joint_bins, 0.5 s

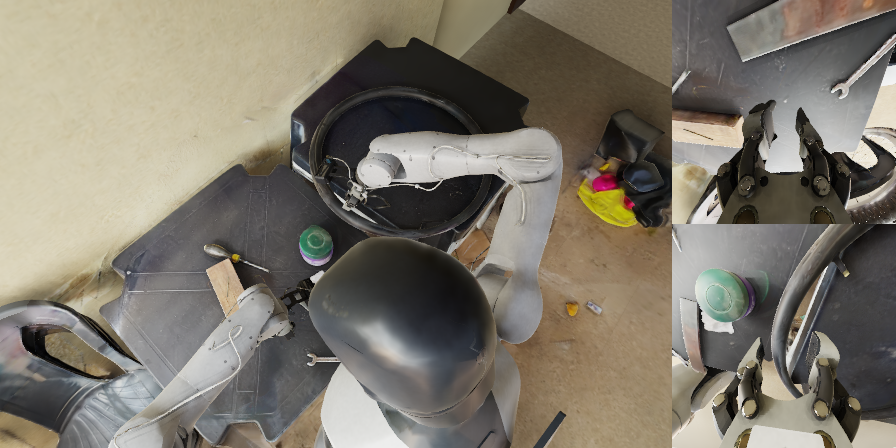R joints -125 36 118 -103 24 8 47, 458 -313 162, 29 13 -95, 39 -92 -1, 62. L joints 0 -59 9 -108 19 -21 -67, 331 45 81, 1 -16 -99, -99 17 -4, 25. Camera 59 127 1198, 32 -31 -90, -69 -72 0

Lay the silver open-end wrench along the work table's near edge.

128 128 128 128 128 128 128 134 129 112 141 100 146 108 124 56
